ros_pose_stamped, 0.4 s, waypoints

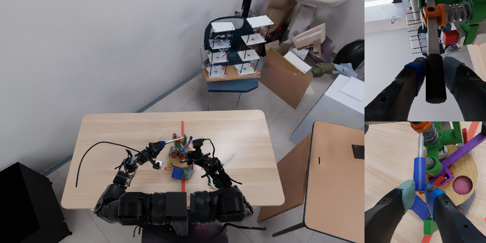R 299 -26 206, 55 52 -65, 37 -86 -37, 12. L 350 89 218, 63 -75 -21, -8 20 -98, 16. Camera -131 -18 1224, 52 1 -86, -2 -100 -2
right_pose: {position: {x: 0.2990, y: -0.0265, z: 0.2055}, orientation: {x: -0.903, y: -0.111, z: -0.336, w: 0.244}}
right_gripper: {position: 0.0120}
left_pose: {position: {x: 0.3498, y: 0.0887, z: 0.2182}, orientation: {x: -0.238, y: 0.740, z: -0.584, w: 0.235}}
left_gripper: {position: 0.0155}

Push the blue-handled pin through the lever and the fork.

right_pose: {position: {x: 0.3048, y: -0.0184, z: 0.2081}, orientation: {x: -0.902, y: -0.112, z: -0.332, w: 0.254}}
right_gripper: {position: 0.0000}
left_pose: {position: {x: 0.3497, y: 0.0887, z: 0.2182}, orientation: {x: -0.237, y: 0.739, z: -0.584, w: 0.236}}
left_gripper: {position: 0.0000}
